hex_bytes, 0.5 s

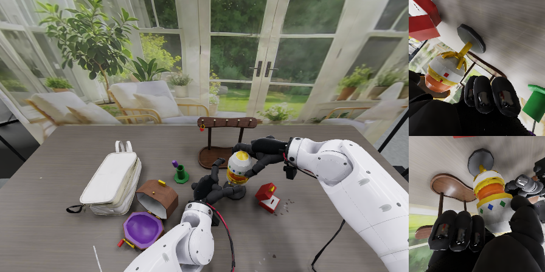R 132 466 360, -60 77 -21, 34 1 -94, 68, tips -42 -104 210, -27 -191 207, -10 -118 108, 4 -115 107, 15 -113 96. L 83 540 339, 90 29 32, -34 0 94, 92, tips -64 103 195, -45 215 193, -8 128 111, 4 125 96, 20 119 86. Camera 616, 0 68 73, 100 0 0

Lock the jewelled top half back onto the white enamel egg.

8718058758037277ECBDC8008008008008008008008008008008008008008008008058058D4800800800014800800800800800800800800800800800800800800800
